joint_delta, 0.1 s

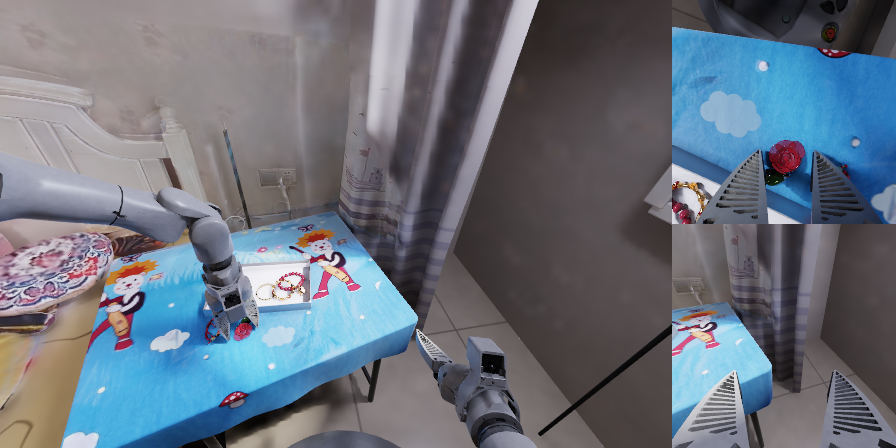R joints -107 3 -8 -145 -3 -26 -11, 391 -227 105, 88 -12 -47, -13 -99 0, 119. L joints -51 50 137 -93 8 -17 -49, 470 275 23, 0 0 -100, -50 86 0, 65. Base. Camera 49 27 670, 81 0 -59, 0 -100 0

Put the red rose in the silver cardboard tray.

L507497500504502500505502 B500500500
